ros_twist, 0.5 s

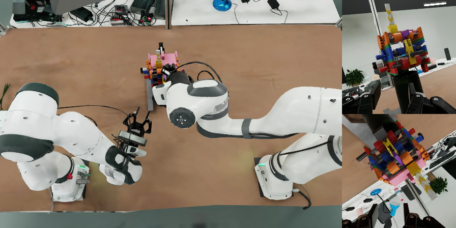R 329 -27 440, 83 2 -56, 28 85 44, 45. L 247 134 214, 92 -36 15, -31 -92 -26, 44. Camera -177 3 1172, 39 0 -92, -1 -100 0

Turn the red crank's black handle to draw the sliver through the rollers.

right_twist: {linear: {x: 0.041, y: -0.069, z: -0.030}, angular: {x: 0.41, y: 0.50, z: -0.20}}
right_gripper: {position: 0.044}
left_twist: {linear: {x: 0.000, y: 0.000, z: 0.000}, angular: {x: 0.00, y: 0.00, z: 0.00}}
left_gripper: {position: 0.045}
